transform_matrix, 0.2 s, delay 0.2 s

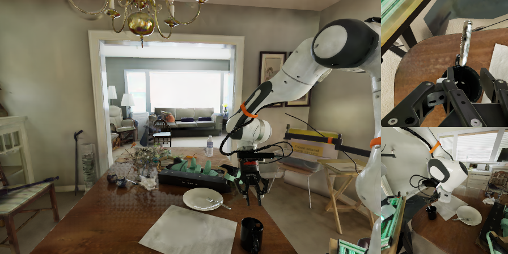R 353 -117 184, -37 52 -77, 84 54 -4, 40. Camera 159 543 592, 60 -78 -18, -79 -61 1
matrix: -0.399 0.838 -0.373 0.353 0.660 0.545 0.518 -0.117 0.637 -0.040 -0.770 0.184; gripper: 0.040

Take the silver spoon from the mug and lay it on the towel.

matrix: -0.359 0.875 -0.326 0.348 0.649 0.485 0.587 -0.118 0.671 0.000 -0.742 0.192
